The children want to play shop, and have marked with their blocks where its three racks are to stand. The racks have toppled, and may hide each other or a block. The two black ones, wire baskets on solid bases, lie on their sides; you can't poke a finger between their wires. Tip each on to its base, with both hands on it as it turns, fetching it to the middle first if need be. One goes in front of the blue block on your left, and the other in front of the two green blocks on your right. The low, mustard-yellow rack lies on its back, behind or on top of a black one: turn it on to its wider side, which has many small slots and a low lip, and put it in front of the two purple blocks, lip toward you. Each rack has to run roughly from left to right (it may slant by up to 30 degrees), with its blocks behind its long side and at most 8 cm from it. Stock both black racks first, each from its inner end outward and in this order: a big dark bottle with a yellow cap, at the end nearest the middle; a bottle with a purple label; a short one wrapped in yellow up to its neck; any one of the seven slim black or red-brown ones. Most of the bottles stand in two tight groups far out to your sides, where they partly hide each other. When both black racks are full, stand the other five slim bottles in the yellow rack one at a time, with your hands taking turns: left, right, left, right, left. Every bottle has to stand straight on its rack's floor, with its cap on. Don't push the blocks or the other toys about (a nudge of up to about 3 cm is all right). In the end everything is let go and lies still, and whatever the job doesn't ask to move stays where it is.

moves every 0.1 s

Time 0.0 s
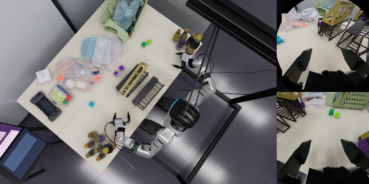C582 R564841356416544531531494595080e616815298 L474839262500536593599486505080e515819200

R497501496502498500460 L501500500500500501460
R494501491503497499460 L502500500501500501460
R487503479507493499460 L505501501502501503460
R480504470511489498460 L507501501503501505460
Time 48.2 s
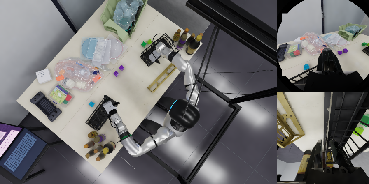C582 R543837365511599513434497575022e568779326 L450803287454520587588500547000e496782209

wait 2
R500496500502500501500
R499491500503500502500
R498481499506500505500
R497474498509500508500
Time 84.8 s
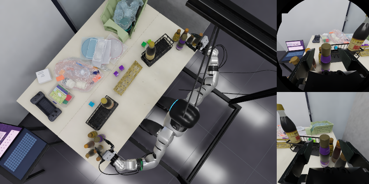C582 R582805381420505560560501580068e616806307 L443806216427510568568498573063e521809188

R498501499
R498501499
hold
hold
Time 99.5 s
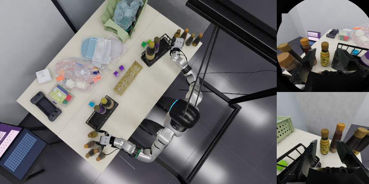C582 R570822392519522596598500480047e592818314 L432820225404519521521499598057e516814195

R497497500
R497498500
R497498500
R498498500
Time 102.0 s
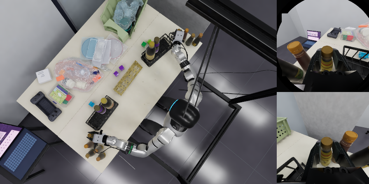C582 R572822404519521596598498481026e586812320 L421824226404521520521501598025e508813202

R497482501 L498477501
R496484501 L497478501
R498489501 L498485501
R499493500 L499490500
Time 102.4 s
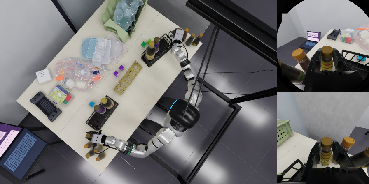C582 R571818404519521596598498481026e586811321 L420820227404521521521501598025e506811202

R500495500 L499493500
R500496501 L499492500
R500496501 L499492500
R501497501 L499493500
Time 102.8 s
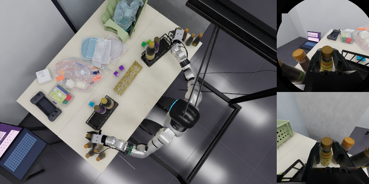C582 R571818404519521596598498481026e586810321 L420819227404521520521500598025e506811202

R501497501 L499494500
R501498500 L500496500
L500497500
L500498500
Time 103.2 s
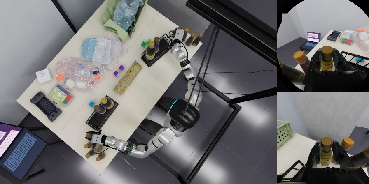C582 R571817404519521596598499480026e586810321 L420818227404520521521500598025e506810201

hold
hold
R498495499500498500490 L500495501500503500490
R497491498500495499490 L500490502500505500490
R492480496499488499490 L501477505500511499490
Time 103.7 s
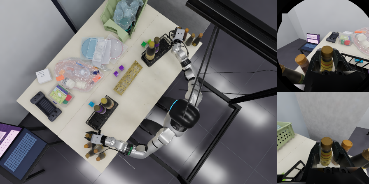C582 R571814404516520597599499484026e588809321 L420814227405518525525500597025e506808201

R488472493499483499490 L502469507500516498490
R484465491499479500490 L503461509500520498490
R482463490498477500490 L503461510501521497490
R481465489498477500490 L507470515500521497490
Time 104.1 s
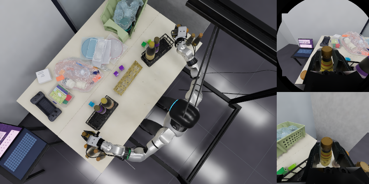C582 R566801402493519598600498508025e595804322 L420797231413517546547501588025e503798199

R480468487498477500490 L510481519500522496490
R475480482497477500490 L515495527499522496490
R472487477497477500490 L517501530499521496490
R468495473497478501490 L518505533498521497490
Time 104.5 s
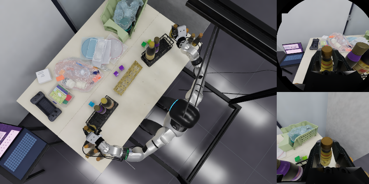C582 R557793395467521592594497535026e599798323 L426792242430518569570499572025e500793200

R467497472499479501490 L517501532499520498490
R476498480499486501490 L512503522499514499490
R479500482499487501490 L511507521499513498490
R477502480499486500490 L512508524499515498490
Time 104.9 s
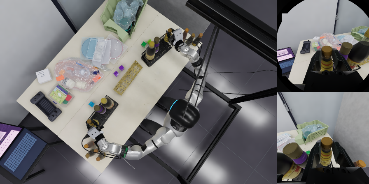C582 R547792387449521584585498552026e600799322 L431791251444519581582500557025e499792203

R480507483499487500490 L510510520500512499490
R487512489499492500490 L506517512499507498490
R496515496498497501490 L502519506499503498490
R500513500 L501516504
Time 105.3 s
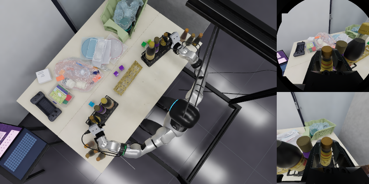C582 R542795383441522577579498561026e601800321 L433795255452519585587500549025e498794205

R502515502 L500519501
R502517502 L500522500
R501521500 L502522502
R501519499 L503519503
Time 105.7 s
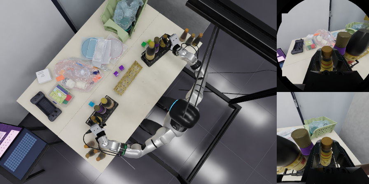C582 R542802383441522577579499561026e601804320 L433803255452521585587500549025e499797204

R501516498 L504515503
R501512497 L505511504
R501510496 L505508504
R501508496 L506507504
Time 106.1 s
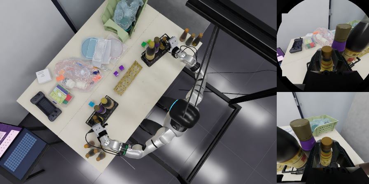C582 R541807380440522577579499562026e602807318 L435808256452521585587501549025e500800203

R501507497 L505507503
R501507498 L505507503
R502508498 L506509503
R502508498 L506509503
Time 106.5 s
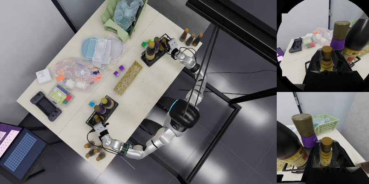C582 R541809379440522577579499562026e602809317 L436809256451520585587502549025e501801202

R502506499 L504507502
R502503500 L503505501
R503502501 L502504501
R503502502 L501504501
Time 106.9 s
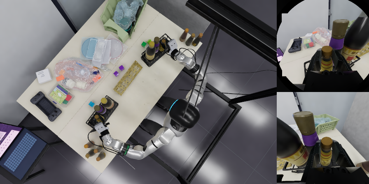C582 R540809378440521577579499562026e603809316 L437810257451520585587502549025e502802201

R503502502 L501504500502501497490
R503502502 L501504500502500497490
R504502502 L501502500
R503501502
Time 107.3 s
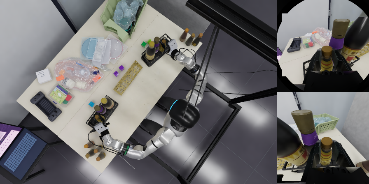C582 R541810378440522577579499561026e603809316 L437810257452519585587499549025e502802202

R502500502
hold
hold
hold
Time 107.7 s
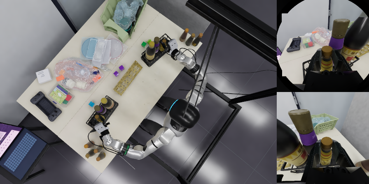C582 R541810379441522578579499561026e603810316 L437811257452519586587499549025e502802202

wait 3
R499503499 L499505500
R499507499501499500490 L499509500
R499507499 L498507499
R500506499 L498505498
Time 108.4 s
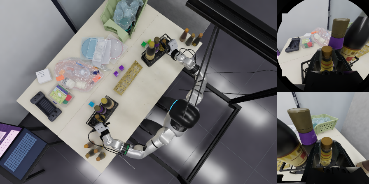C582 R541811379441520578579499561026e603810315 L437811257453518586587498549025e502803202

R500504499499499499514 L499505499498500501521
R500503499499500499510 L499505499498500500521
R500503499499500499508 L498505499498500500517
R500504499 L499502499
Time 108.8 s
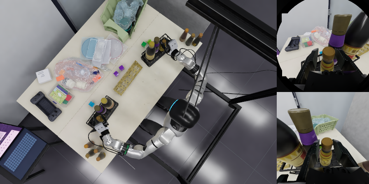C582 R541811379440520578579499561035e603810315 L437813257453520586587498549044e502803202

R499504499
R500504499
R500503499
R502500497 L501496498
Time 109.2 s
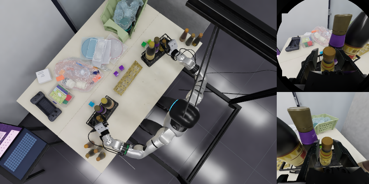C582 R541811379440521577579499561035e603810315 L437813257453519586587499549044e502803202

R503498495 L502494497
R507491489 L505487492
R511484485 L507480488
R518482485500500501516 L508477481501499500509
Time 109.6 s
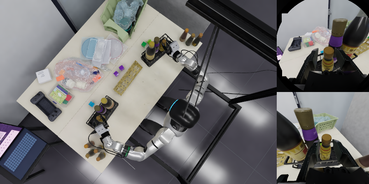C582 R545809375441522577579498561038e607809313 L438809253452521585587500549046e504801199

R522482487501500502516 L508476477502499500509
R530487496501500503509 L506482469503497500505
R535490503501500503500 L504485464504496501500
R534493507500501504500 L502488466504496501500
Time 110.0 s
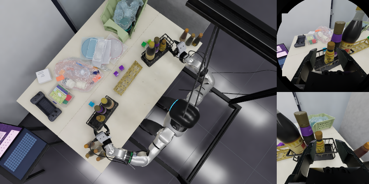C582 R555807373440522577579500561050e613808309 L441806242449521583585499552052e508798193

R536494511501502504500 L501486465504496503500
R539496513501502504500 L499488461503495503500
R543498515501502503500 L499491458503494502500
R544498514501503503500 L500493457503493502500
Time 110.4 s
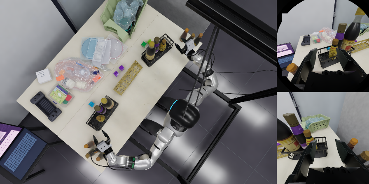C582 R567807377440520577579503561050e618807304 L441804229444518581582499557052e512797189

R545500513501503503500 L501497456503493502500
R544500512501503502500 L501498456503492502500
R545503509502503501500 L502502457503491503500
R545506506502503500500 L504506457502489503500
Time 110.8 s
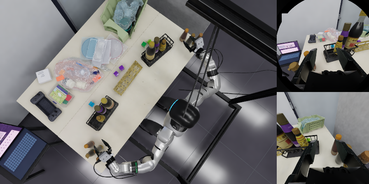C582 R582808380441519579581504559050e621806301 L442805214437514576577499564052e517798186

R545506505503503500500 L505508458502489503500
R545508504503503500500 L506508458502488503500
R545509503503504499500 L506510459502488503500
R542509501502504499500 L507510462501489502500
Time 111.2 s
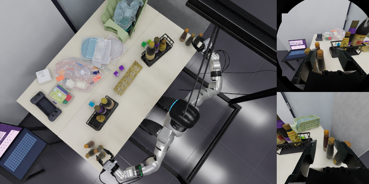C582 R596811382443516581582503557050e622806299 L444808201426510567567499574052e522802184

R532506500502503499500 L505507472501492502500
R526506501502502499500 L504507477501493501500
R523506502 L502508479500494501500
R522506502501502498500 L502509480500494500500
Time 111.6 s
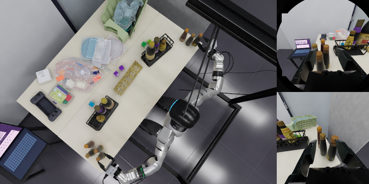C582 R604813382445515582583502555050e622806299 L445811193421507561561499579052e524804184

R518505502 L502508482500495500500
R514504501 L502507486500496500500
R512504501501502499500 L502506488500496500500
R511504500 L502506489500497499500
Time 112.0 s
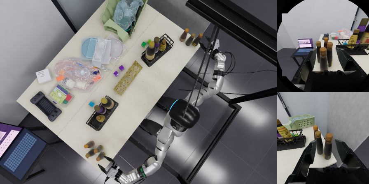C582 R608814383446514583584500554050e621805300 L446812189418506558558499582052e524805185

R509504502 L500506491500497499500
R509506504 L498507492500497499500
R507505504 L498506494
R505504501 L500507495
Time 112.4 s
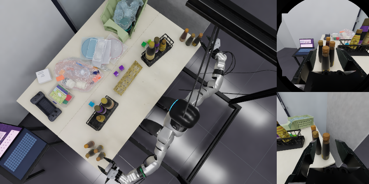C582 R610815384447514584584501554050e620805302 L445814187417504555555498583052e523805185

R504504499 L501505497
R502502499 L501502499
R502502499 L501502499
R501501499 L501502499
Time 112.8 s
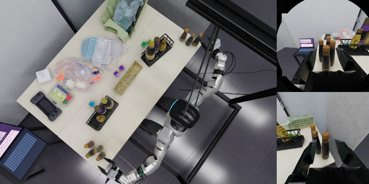C582 R610815384447514584584501553050e620805302 L445814187417504555555499583052e523805185

L501502499
L501502499
hold
hold
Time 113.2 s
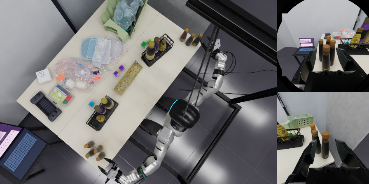C582 R610816384447515583584500554050e620805302 L445814187417506555555499583052e523805185

hold
hold
R497501505 L495503503
R494503511 L491505506
R492506518 L484509510499499500500
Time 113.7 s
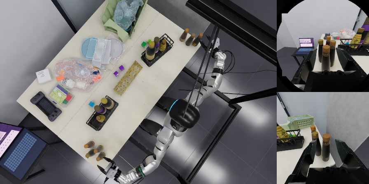C582 R608815387446513583584500554050e619805305 L443815189417505556556498583052e521806187

R491511520 L481513512
R493512518498502498500 L482512511
R495512514498501498500 L486512508
R497510509498501498500 L491510505
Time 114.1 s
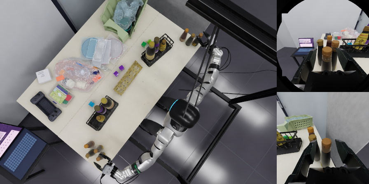C582 R605817393447513584585500553050e613804311 L437818192416505555555498584052e515806190

R498509506 L494507504
R499507502498500498460 L497505503498500500460
R498504501499500499460 L499502503499501500460
R499502500500499499463 L499500503499501500461
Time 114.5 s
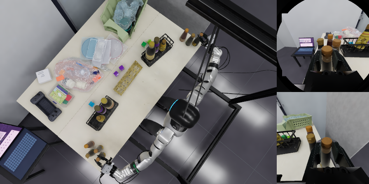C582 R605818394448515584585499553024e612803313 L436820192416506554554499584024e513806192

R498502500500499499477 L499501502500501500477
R499502500499500499477 L499501502499500500477
R498502500499500499477 L499501502499500500477
R498498500 L500498503
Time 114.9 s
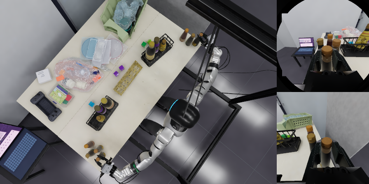C582 R605818394447516584585498553023e612803313 L436820193416507555555500584023e514806191

R498494500 L500495502
R503480497 L504485501
R509467495 L507474499
R515450492 L514459498503501502490
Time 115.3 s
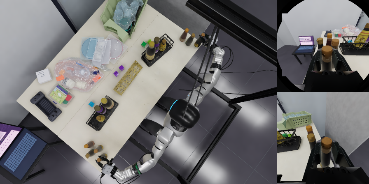C582 R608814392449520583585499553023e616800311 L439818192417512554554499584023e518805188

R517438491503499503490 L519447499504501504490
R515445491503498503490 L517450500503501505490
R512457493503499504490 L513456502504501506490
R508475496503500504490 L506471500504500505490
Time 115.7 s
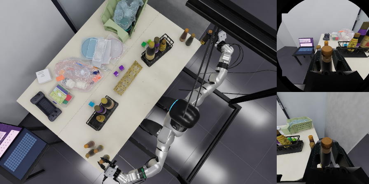C582 R614798389448518583584498554023e619792309 L444805192418510556556499583023e525800182

R505486498502500503490 L502482498503499504490
R501492500502500502490 L500489498502499503490
R501494500 L500491497501499503490
R500494500 L500492498501499503490
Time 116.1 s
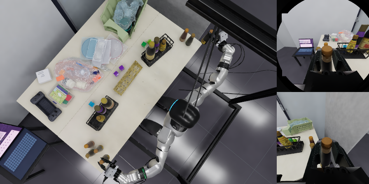C582 R614797389447517583584499554023e620791309 L445803192417509556556499583023e526800182

R500494500 L500492497501499503490
R501496500 L500494498
R501498500 L500496498
L500498499
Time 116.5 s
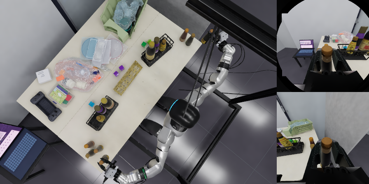C582 R614796389447516583584499554023e620791309 L445802191417507555555499583023e526800182

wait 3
R495499498500497500490 L500499504500502500490
R490498497500495500490 L500497509500504500490
R479496492500489500490 L500493523500509500490
R468494489500484500490 L500489535500514499490
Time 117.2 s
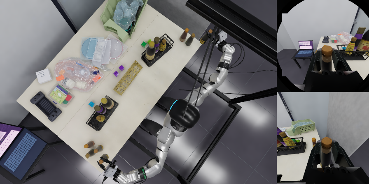C582 R610794388441515579580499560023e620791309 L444800195420506559559500581023e525799182

R463494486499481500490 L501487543500518499490
R462494486499481499490 L501488543500518499490
R471496489499485499490 L501492533500513499490
R470496491500486500490 L497494532500510498490
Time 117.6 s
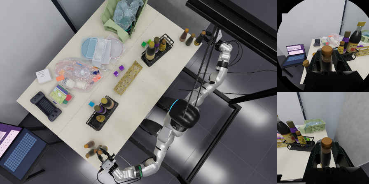C582 R598792383426515566566499575023e619790310 L444795208432505573573500568023e520796184

R468496491499486500490 L493494536499509498490
R470496492499488500490 L493493534499508499490
R468496496499491500490 L490496532499505498490
R464496501500493500490 L485497533500504498490
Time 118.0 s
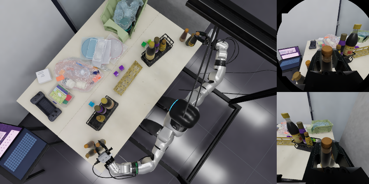C582 R587790381418515555555499583023e617790312 L441792220439506579579500561023e515794187

R463496503500494500490 L484496534500503499490
R463498505499496500490 L483499531
R462499507 L483500531498501498490
R460498507499498499490 L482497532
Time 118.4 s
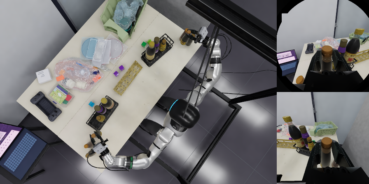C582 R573789383415515551551499586023e613789315 L435789233441504581581500559023e508792192

R459498508 L481500531
R460498509 L481504530497500497490
R461499509499499499490 L481504529496500498490
R461501509 L483509525496500498490
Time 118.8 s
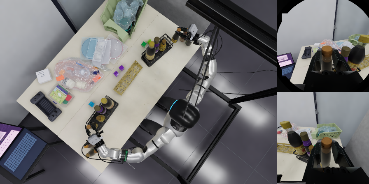C582 R558786386413514548548499587023e607788320 L429786244443503582582499557023e500791200

R462503510499499499490 L484511523496500498490
R470505509 L488509517496500498490
R479512509499501497490 L491509512497500499490
R484516509499501497490 L495513507497500500490
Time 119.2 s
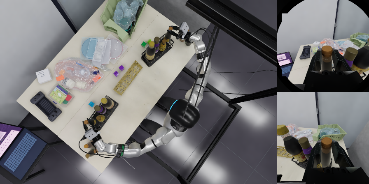C582 R547788388413515546547500588023e600789324 L425791250443507582582498557023e497792206

R489514507 L497511506
R494511505 L499506504
R498511502 L500510503
R498511501 L500513503
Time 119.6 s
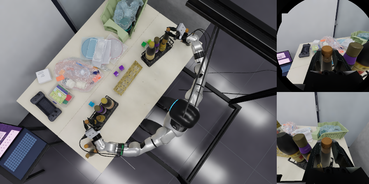C582 R545795389413518547548501588023e598791324 L425796250443508582582498557023e497795207

R498513501 L500514503
R497510501503500501490 L500511503
R498507501503500501490 L500510502
R499505501 L500506503
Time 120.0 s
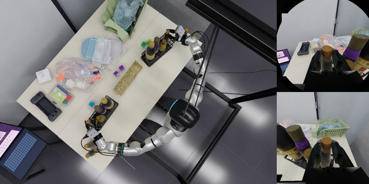C582 R545802389414518547548500588023e598795324 L425803250443508582582498557023e497798207

R498503501503499502490 L500503503
R498502501503500502490 L500503503
R498502502 L500503503
R498501501 L500502503
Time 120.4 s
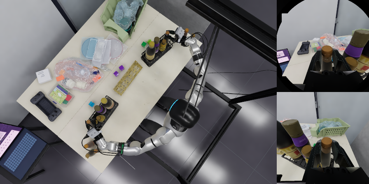C582 R545805389414517547548500588023e598797323 L425805250443507582582498558023e497799208

R497500501 L500502503
R498502501 L500503504
R498500501 L500501504
R498497501 L500499504
